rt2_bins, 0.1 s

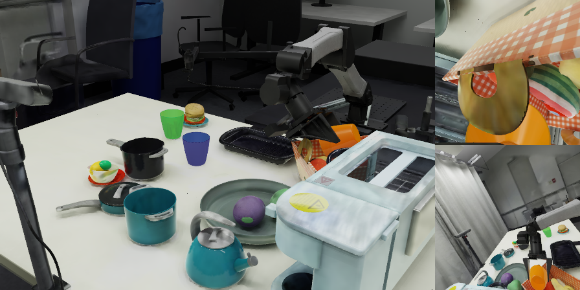R 497 153 155, 12 73 -67, -96 -9 -27, 68. Camera 1520 576 614, -72 -56 -41, -62 79 0

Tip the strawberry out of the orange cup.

0 124 128 128 124 115 134 75
